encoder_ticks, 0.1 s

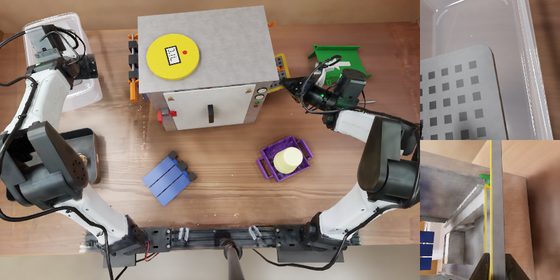R joints -12 112 53 26 -56 44, 457 -207 108, 64 70 -31, 3 -43 -90, 7. L joints 16 116 90 -22 -9 15, 510 445 145, 59 34 -73, 21 -94 -27, 92. Camera 64 30 783, 30 0 -96, -2 -100 -1
1915,3319,2648,2346,1415,2547,7,2233,3366,3077,1799,1950,2223,92

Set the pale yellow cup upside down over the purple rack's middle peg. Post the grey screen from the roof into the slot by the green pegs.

1915,3319,2648,2346,1415,2547,0,2239,3368,3097,1808,1934,2223,92
